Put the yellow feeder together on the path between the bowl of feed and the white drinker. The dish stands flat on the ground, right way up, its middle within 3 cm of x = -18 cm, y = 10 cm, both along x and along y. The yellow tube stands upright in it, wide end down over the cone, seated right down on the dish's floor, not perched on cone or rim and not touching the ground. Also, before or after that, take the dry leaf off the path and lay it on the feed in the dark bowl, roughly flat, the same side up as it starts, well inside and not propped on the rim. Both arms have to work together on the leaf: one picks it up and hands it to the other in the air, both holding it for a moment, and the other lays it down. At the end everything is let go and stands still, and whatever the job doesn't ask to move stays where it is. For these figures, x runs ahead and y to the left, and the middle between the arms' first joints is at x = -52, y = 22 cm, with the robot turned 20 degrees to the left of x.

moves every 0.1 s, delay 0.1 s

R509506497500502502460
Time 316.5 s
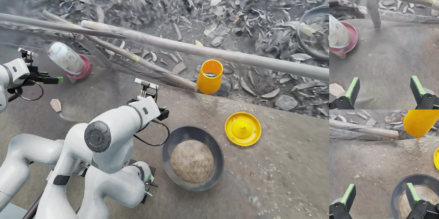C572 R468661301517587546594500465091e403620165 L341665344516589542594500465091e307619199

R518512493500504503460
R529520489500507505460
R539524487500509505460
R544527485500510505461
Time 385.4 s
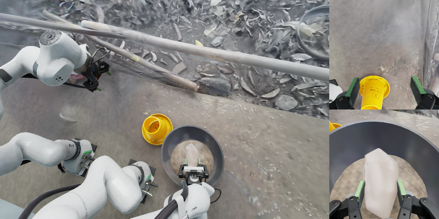C572 R504729247499566575600500501061e426597196 L396683340500600500548500588091e327593244

R498525498
R498525495497499501490
R499523493496498501490
R500519493496498501490
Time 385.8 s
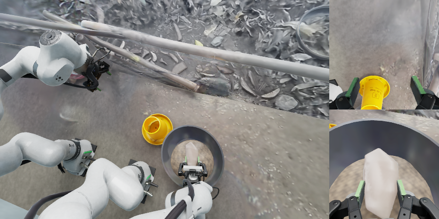C572 R503734248501564577600499500061e432596199 L396683340500600500548500588091e327593244

R500516494497498501490
R500514494497498501490
R500513494497498501490e520500516
R500510494497497501490e512502503
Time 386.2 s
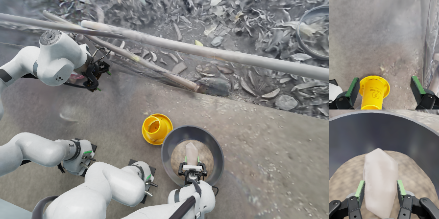C572 R503739248501565576600499500061e439596205 L396683340500600500548500588091e327593244

R501505496
R501502496
R501501496
R500501496
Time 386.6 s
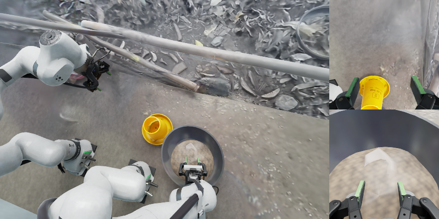C572 R503741247500566575600500500061e442596207 L396683340500600500548500588091e327593244

R500501496
R500500498
hold
hold
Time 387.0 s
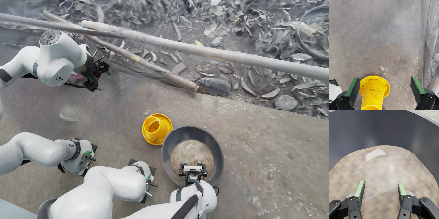C572 R503741247499566575600499502061e442596206 L396683340500600500548500588091e327593244

hold
hold
hold
R500500500500501501530
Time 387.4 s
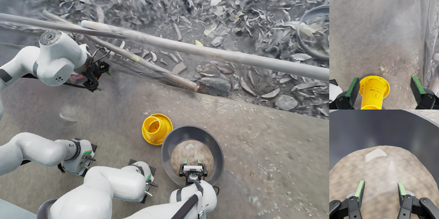C572 R503741247499566575600499503061e442596205 L396683340500600500548500588091e327593244

R500499500500501501530
R500499500500501500530
R500498500500501500523
R500490495500501500514e486497500
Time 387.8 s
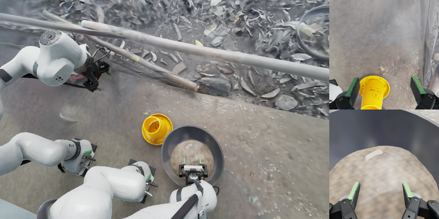C572 R503741247499566575600499502081e441596205 L396683340500600500548500588091e327593244

R500483491500501500505e473498487
R498469483
R497456479
R498445479504502499500
